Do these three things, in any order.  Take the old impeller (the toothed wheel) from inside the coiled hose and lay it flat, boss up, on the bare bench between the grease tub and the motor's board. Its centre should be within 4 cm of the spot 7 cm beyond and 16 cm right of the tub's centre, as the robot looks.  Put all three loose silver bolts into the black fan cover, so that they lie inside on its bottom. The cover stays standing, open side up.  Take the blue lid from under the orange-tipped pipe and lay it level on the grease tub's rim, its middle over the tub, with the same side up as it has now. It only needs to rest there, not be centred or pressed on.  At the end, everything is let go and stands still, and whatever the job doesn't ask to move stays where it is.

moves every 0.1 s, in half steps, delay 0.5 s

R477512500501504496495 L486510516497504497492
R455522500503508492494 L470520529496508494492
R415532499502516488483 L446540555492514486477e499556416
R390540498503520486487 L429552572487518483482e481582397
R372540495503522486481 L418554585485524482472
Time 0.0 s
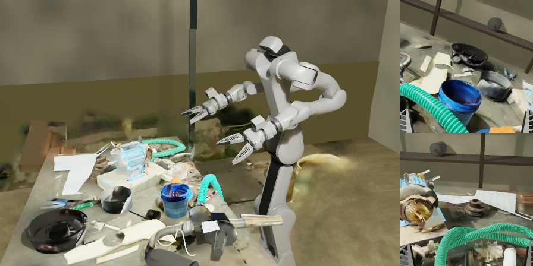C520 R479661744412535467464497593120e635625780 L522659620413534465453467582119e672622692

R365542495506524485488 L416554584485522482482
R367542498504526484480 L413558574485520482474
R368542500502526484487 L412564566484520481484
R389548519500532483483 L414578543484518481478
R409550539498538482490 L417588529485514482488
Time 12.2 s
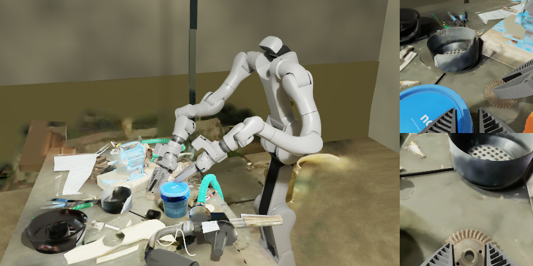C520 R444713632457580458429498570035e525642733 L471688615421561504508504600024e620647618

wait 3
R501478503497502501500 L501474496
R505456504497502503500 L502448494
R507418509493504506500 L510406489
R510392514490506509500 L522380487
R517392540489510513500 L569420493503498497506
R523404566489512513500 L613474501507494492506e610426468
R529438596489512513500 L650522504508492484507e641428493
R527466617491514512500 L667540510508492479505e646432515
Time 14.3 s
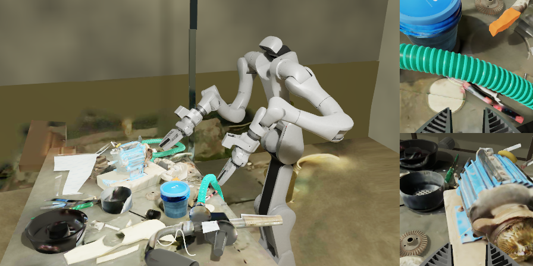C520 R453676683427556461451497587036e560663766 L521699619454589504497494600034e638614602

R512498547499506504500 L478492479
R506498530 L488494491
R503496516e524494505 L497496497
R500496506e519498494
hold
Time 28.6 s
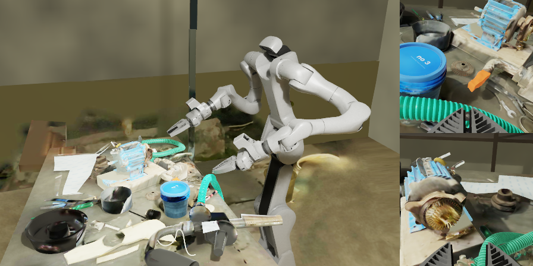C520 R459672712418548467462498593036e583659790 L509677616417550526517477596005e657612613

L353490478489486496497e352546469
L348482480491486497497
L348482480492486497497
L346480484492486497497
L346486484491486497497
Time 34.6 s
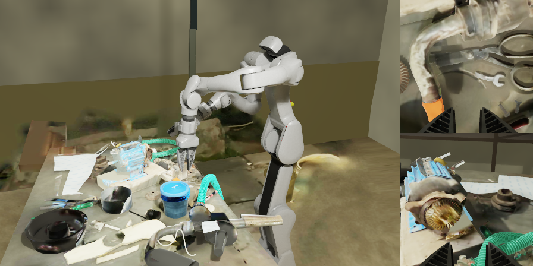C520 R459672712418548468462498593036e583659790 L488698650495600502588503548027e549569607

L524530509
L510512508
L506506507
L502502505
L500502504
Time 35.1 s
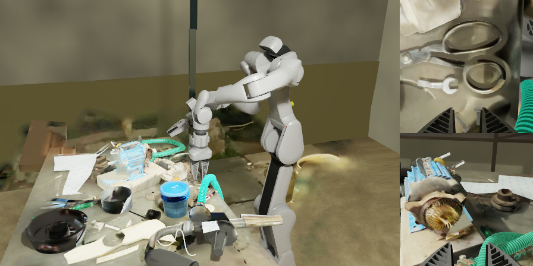C520 R459672712418548468462498593036e583659790 L501714656496599510591499542027e551575604

hold
hold
hold
hold
L501512503
L503524503
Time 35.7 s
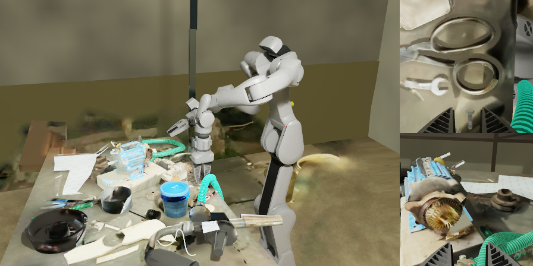C520 R459672712418548468462498593036e583659790 L502715656496599511591499541027e552578603

L505524504
L504520501
L500514500500500500491
L499510497500500500491
L499506497500500500495
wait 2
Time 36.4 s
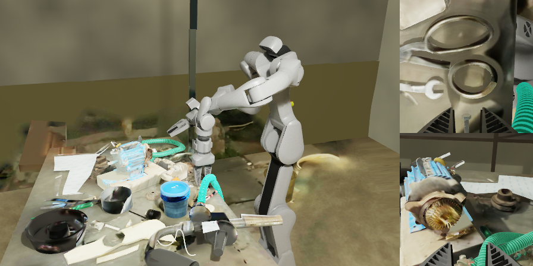C520 R459672712418548468462498593036e583659790 L503719657496599511591499541027e552579603

hold
L496502499
L498506499499502502500
L500504500
hold
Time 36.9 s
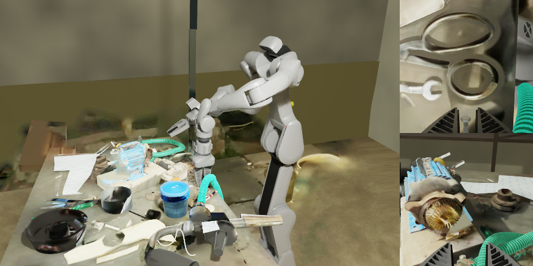C520 R459672712418548468462498593036e583659790 L503720657496599512591499542018e552580603

hold
hold
L498500499500500500483
L498500499500500500483
L500500500500500500492
L501500498500500500492
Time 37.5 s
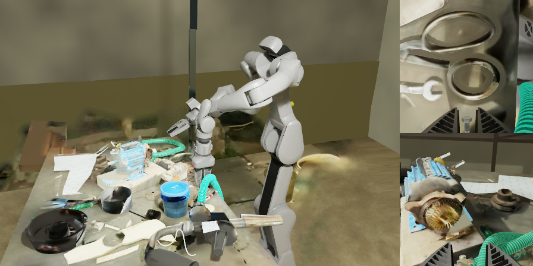C520 R459672712418548468462498593036e583659790 L503721657496599511591499541018e551581604

L500500500500500500492
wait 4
L498478499
L494456498
L484434492
L475422487504498501492
L463416480506498502492
L453416478507496505492
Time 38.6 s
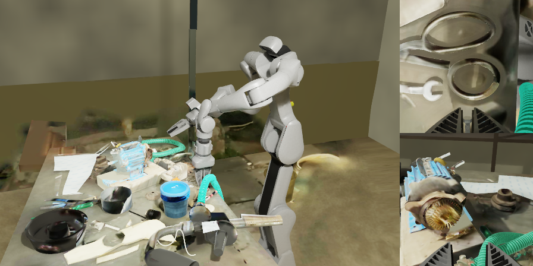C520 R459672712418548468462498593036e583659790 L503719657496599511591499540010e552578603

L440430472505490508492
L435446469507484511492
L442464472507482511492
L451478478507480509492
L473490488504488506492
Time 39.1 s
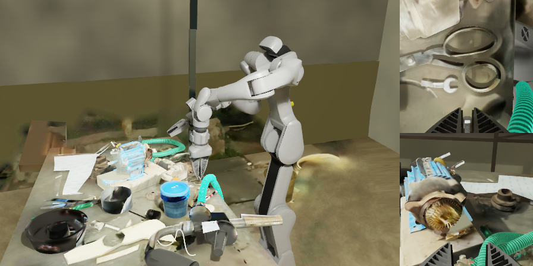C520 R459672712418548468462498593036e583659790 L495701653494599515591499542010e556570601

L495498496e507512494
Le504510495
L504504500
L504504500
hold
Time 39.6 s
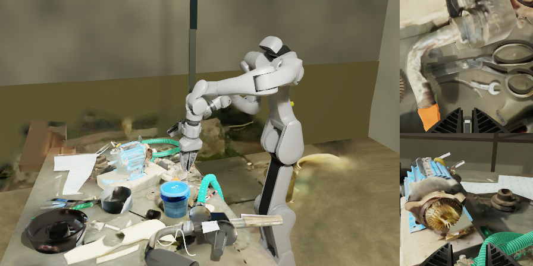C520 R459672712418548468462498593036e583659790 L483694648485597517585504553010e559567599

hold
hold
hold
hold
hold
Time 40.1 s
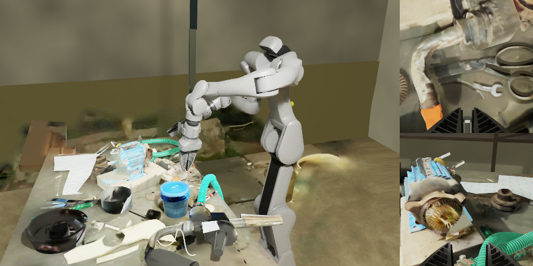C520 R459672712418548468462498593036e583659790 L483694648484597518584504554010e560569598

L487498495503494503492
L474498488504488506492
L466500483506482507492
L460502481505480508492
L457502478507478509492
L460504477507478509492
L460504477507478509492
L458502482507478509492
L458502482507478511492
L458502482507478511492
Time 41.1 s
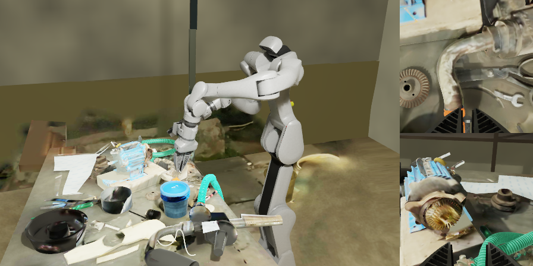C520 R459672712418548468462498593036e583659790 L473693644475595519576507565010e561572597

L460504481507478509492
L458502480507478509492
L459502483507478509492e506532496
L459502485508478512492e506534496
L468514484508478507492
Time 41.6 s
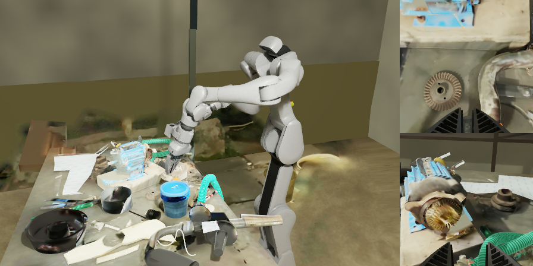C520 R459672712418548468462498593036e583659790 L461692638463591517561510578010e563576596

L464508482507478509492
L455500483507480511492
L459504485507480509492
L457502484508478512492
L456500486508478512492e499532504
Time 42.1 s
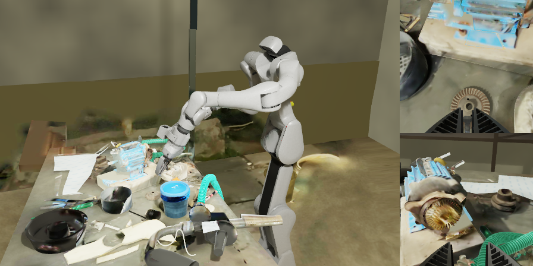C520 R459672712418548468462498593036e583659790 L450692632452586514544510589010e564582595

L458502487507478509492
L462508488507480509492
L459506489507480509492
L454502485508478512492
L454500485508478512492
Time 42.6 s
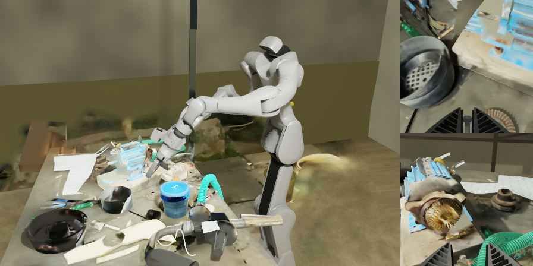C520 R459672712418548468462498593036e583659790 L436690626440580507523509597010e563588596

L457502484508478512492
L454502485507480509492
L452504486507480509492
L446510484508480512492e478538526
L444518484508480512492e474542531
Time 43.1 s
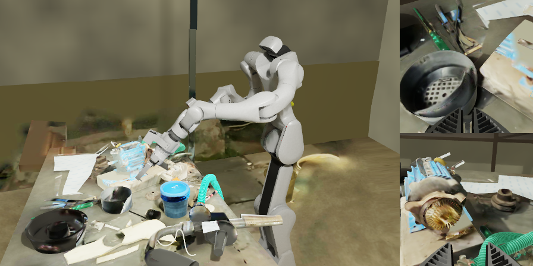C520 R459672712418548468462498593036e583659790 L426690621433574500506506600010e561594598

L450544486505486508492
L448552489504492506492
L455554494503500503492
L462556499501506503492
L467554498501508503492
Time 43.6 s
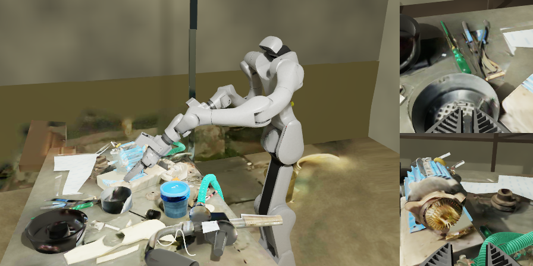C520 R459672712418548468462498593036e583659790 L414690614427568491488499599010e555600603

L467548498499506502492
L472534500499504502492
L476520506499504502492
L485506505
L490496505
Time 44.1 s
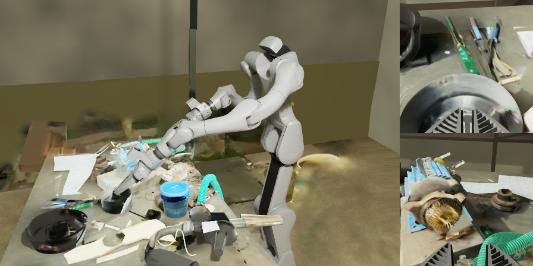C520 R459672712418548468462498593036e583659790 L404705611425566493488497599010e546605615

L493492502499502502514
L494494500499502502511
L496494500499500502509
L496494500
L498496499
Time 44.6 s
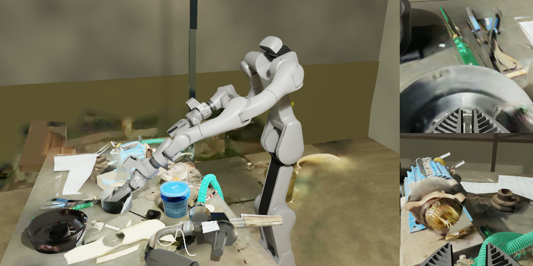C520 R459672712418548468462498593036e583659790 L401711611425566495490497599010e539607625

hold
hold
hold
hold
hold
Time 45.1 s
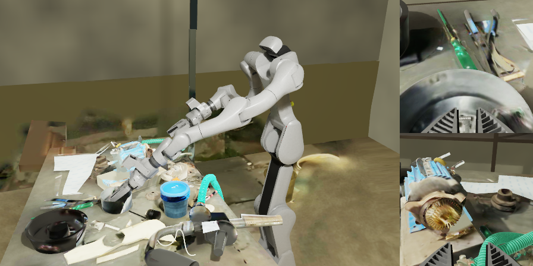C520 R459672712418548468462498593036e583659790 L400710612425566495491497600018e539606625

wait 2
L498476499
L495450496
L531426503495510490500
L568414512492520482500
L598418517487526476500
L612430520484530473500
L618436527483532470506
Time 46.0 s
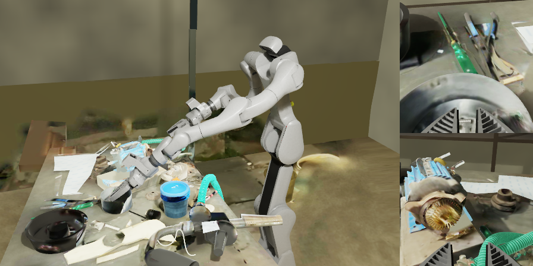C520 R459672712418548468462498593036e583659790 L401704612425566496492498600018e543602618

L617436528483532470506e537444464
L617434530483532472506e529446474
L619442529481532472500
L619444529483532470500
L615440530483532472500
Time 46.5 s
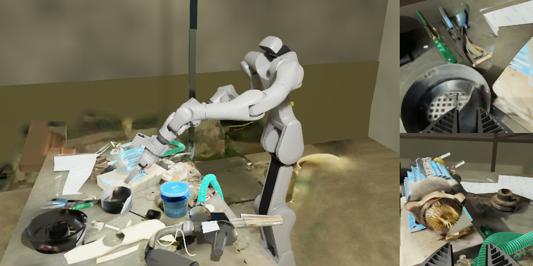C520 R459672712418548468462498593036e583659790 L424690620440580504515507599021e552590604

L616470532486524474505
L617498537488516474505
L606542535495504479500
L583560530498496489500
L582596532500490487500
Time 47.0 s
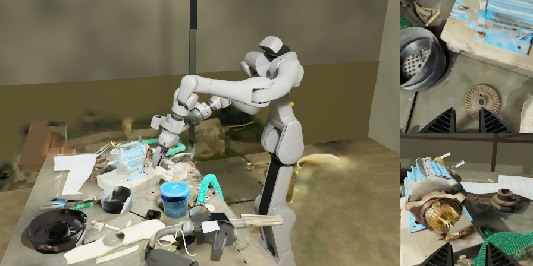C520 R459672712418548468462498593036e583659790 L458677632467594506547511588026e558576599

L581612534503488486500e494532498
L573608533504488489500e493526502
L558588532503488492500
L545572527502488494500
L547568524503492492500
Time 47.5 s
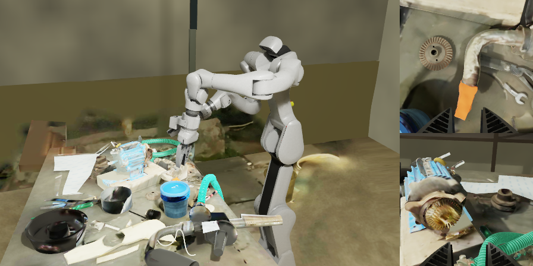C520 R459672712418548468462498593036e583659790 L481689641480598504549506587029e558573599

L532546516502494494500
L524530511
L511514506e497496503
L508506503e497492503
L495496502
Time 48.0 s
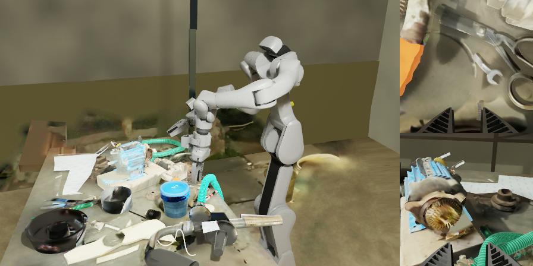C520 R459672712418548468462498593036e583659790 L496712648488599505539500592029e557580599

L497498503
hold
hold
hold
hold
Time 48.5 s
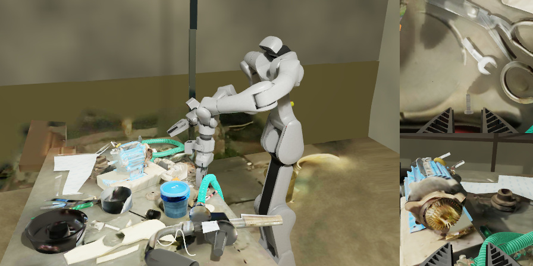C520 R459672712418548468462498593036e583659790 L499715649489599505539499592029e557582599

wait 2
L497512501500498500500
L497522501502496501500
L502524501
L505522498
L504516495498500499489
L504514495498500499489
L501508496498500499495
L502506494e495494502
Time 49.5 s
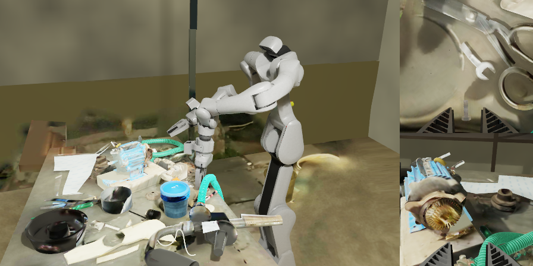C520 R459672712418548468462498593036e583659790 L498717650489599506537498593029e557583600

L501504496
L494498498
hold
hold
hold
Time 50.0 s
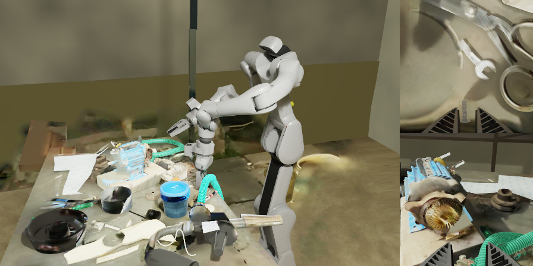C520 R459672712418548468462498593036e583659790 L499720649490599505537499593017e556584600

hold
L501504498
L501506498
L501504496
L501504498
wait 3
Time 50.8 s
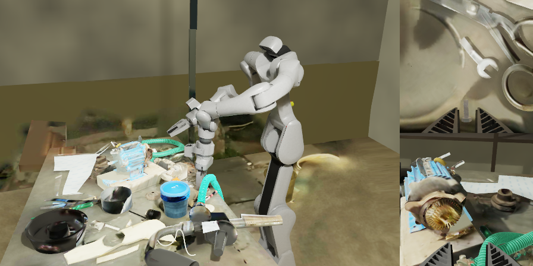C520 R459672712418548468462498593036e583659790 L498720649489599505537499593017e556584600

hold
hold
hold
L501502498
L503502497
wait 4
L500500500500500500483
L500500500500500500483
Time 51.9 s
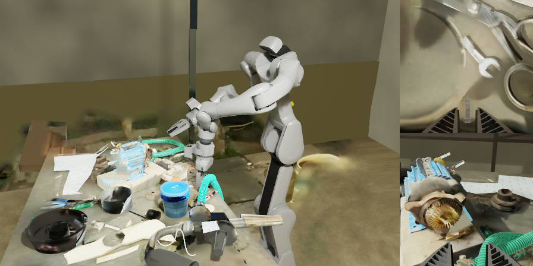C520 R459672712418548468462498593036e583659790 L498721649489599505537499593017e556584600

L500500500500500500492
L500500500500500500492
L500500500500500500492
hold
hold
hold
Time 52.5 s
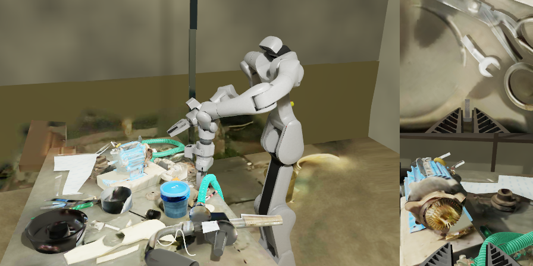C520 R459672712418548468462498593036e583659790 L499721649489599505537499593010e556583600

hold
L498480499
L494458498
L486436493502500501492
L474424488
L466420483502500505492
L459420478502500507492
L448430472503494510492
L439440469501490513492
L436458466501488513492
L433470467501488515492e506482500
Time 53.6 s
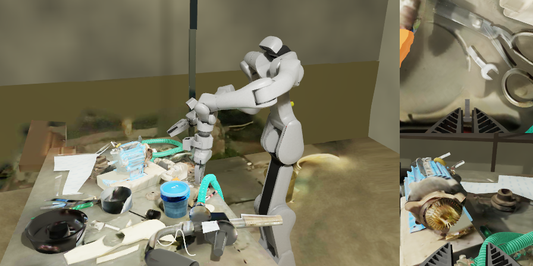C520 R459672712418548468462498593036e583659790 L494707647488599507537498593010e558577599

L433480469501486515492e504488500
L434482471503486516492
L436488470503486516492
L442496472501486515492
L443498475501486515492
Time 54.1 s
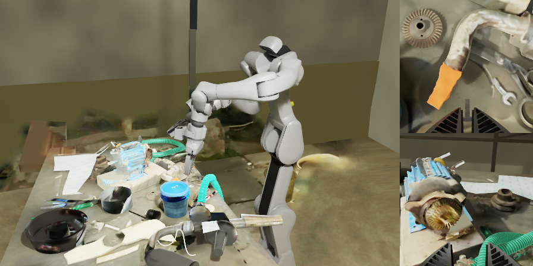C520 R459672712418548468462498593036e583659790 L481695640478597507531500595010e561572598

L444498473501486515492
L445498471501486515492
L444496473501484513492
L444496473501484513492
L443498475501486515492e496526500
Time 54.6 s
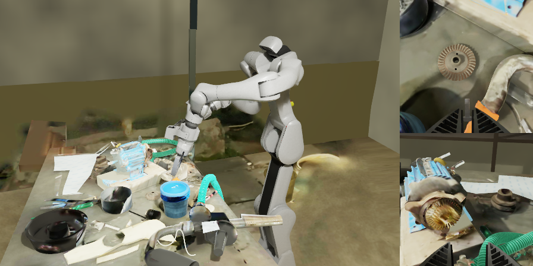C520 R459672712418548468462498593036e583659790 L463693633463593505518502598010e561573597

L443500477501486515492e496530500
L450506475501486513492
L449504477501486513492
L445498475501486513492
L443498477501486513492
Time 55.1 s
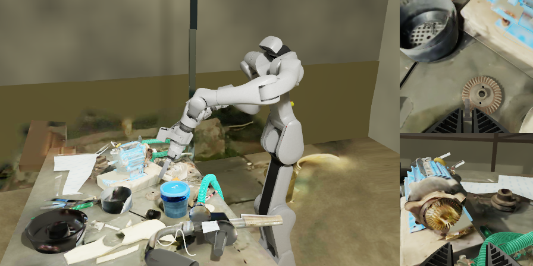C520 R459672712418548468462498593036e583659790 L450691627452587500507503600010e561576597

L443498475501486515492
L443498477501486515492
L443500477501486513492
L443498477501486513492e484536513
L443498477501486515492e484538515
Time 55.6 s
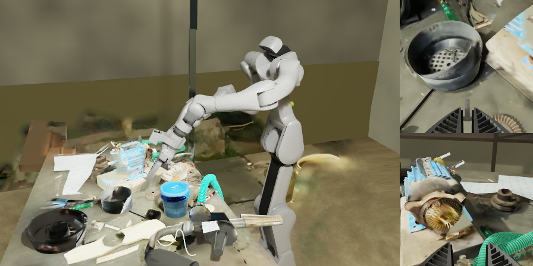C520 R459672712418548468462498593036e583659790 L436691620442581495494502600010e559582598

L453518478502486511492
L452520480501488509492
L451522484501488509492
L451528488501486509492
L456540492502488507492
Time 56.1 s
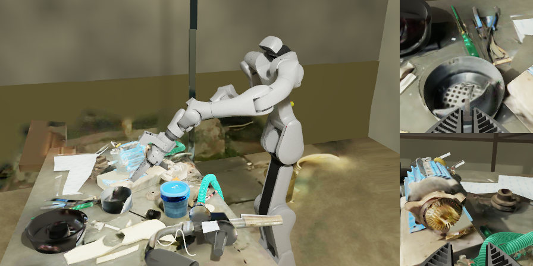C520 R459672712418548468462498593036e583659790 L420690612432572487480499598009e554589602

L461546496500488504492
L468548499499490502492
L473550505500492500492
L475550504501492498492
L476550502500492500492
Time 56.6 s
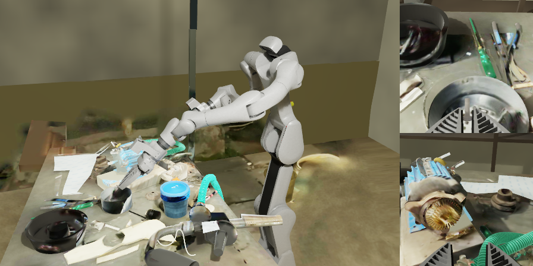C520 R459672712418548468462498593036e583659790 L409697606429567479469497595009e546596611

L481538506500494500492e470526570
L488530508500494500492
L498524510
L501510509
L499500504502500501514
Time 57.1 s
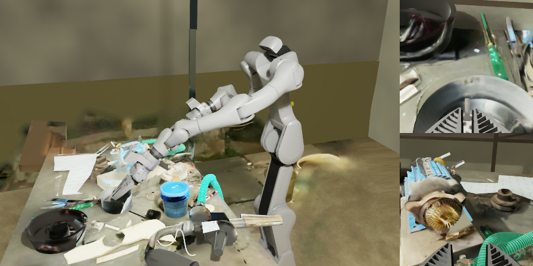C520 R459672712418548468462498593036e583659790 L402707604430566473462497592009e538602625

L499500502502500501511
L501500498500500500509
hold
hold
hold
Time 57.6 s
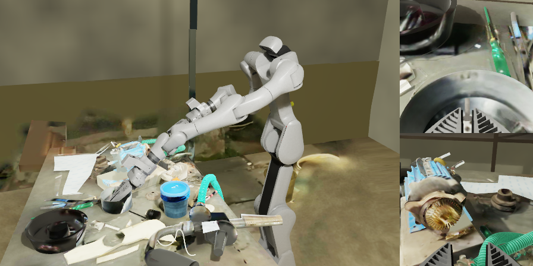C520 R459672712418548468462498593036e583659790 L401711605431567472460497592014e534605633

hold
hold
hold
hold
L512478502
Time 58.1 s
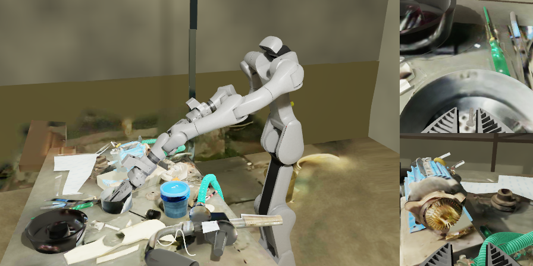C520 R459672712418548468462498593036e583659790 L401710605431567472460497592018e537604627

L523456506
L545424506503502499500
L560402505
L569396504503510492520
L572404507503518486520
L561420501503518486528e556454442
L549436501502518488519e542464460
L539472504502514488515
L526484505503510492508
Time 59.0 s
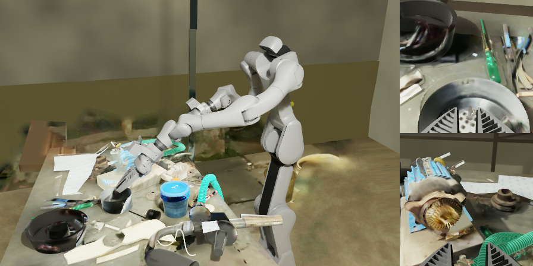C520 R459672712418548468462498593036e583659790 L414691609432570477465497594032e549597609

L509488503503504497500
L505496504
L502500505
L500500504
L500500504
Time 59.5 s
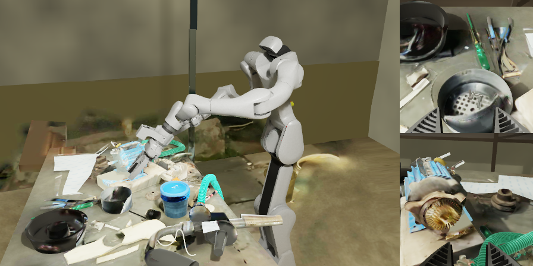C520 R459672712418548468462498593036e583659790 L423679610436575486476498597059e557589600

L502500505
L500500504
hold
hold
hold
hold
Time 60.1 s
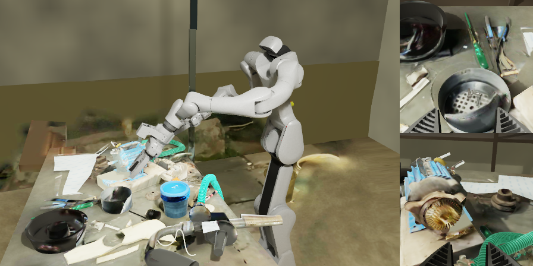C520 R459672712418548468462498593036e583659790 L423679610436576486476497597060e558588599

hold
hold
hold
hold
hold
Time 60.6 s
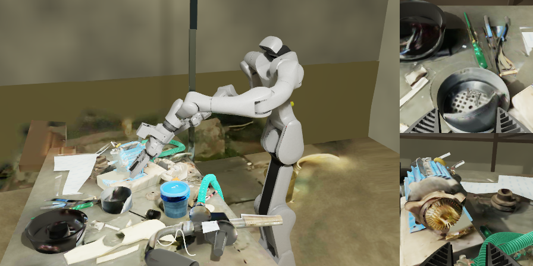C520 R459672712418548468462498593036e583659790 L423679610436576487476497597060e558588599

hold
hold
hold
hold
hold
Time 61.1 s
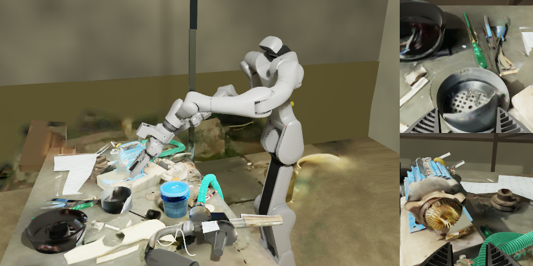C520 R459672712418548468462498593036e583659790 L423679610436576487476497597060e558588599

done
